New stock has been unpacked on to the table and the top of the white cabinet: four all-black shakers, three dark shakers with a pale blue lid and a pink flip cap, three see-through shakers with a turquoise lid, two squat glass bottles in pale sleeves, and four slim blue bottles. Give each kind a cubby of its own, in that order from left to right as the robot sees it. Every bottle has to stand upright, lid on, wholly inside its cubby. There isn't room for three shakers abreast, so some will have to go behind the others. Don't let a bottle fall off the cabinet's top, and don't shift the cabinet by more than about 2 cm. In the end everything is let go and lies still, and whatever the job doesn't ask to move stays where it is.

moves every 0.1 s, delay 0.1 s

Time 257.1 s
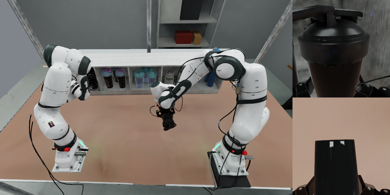C545 R546737420534594491594466503078e600588389 L374709514531523592595501468077e402593406

R498501501
hold
hold
hold
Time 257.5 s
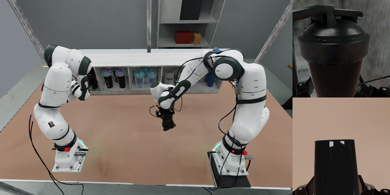C545 R545737421534594491594466503078e599589390 L374710514531522592595501468077e402594406

hold
hold
R501500500500500500514 L499500500501500500514
R501500500500500500512 L499500500501500500511
R501500500500500500512 L499501500501500500511
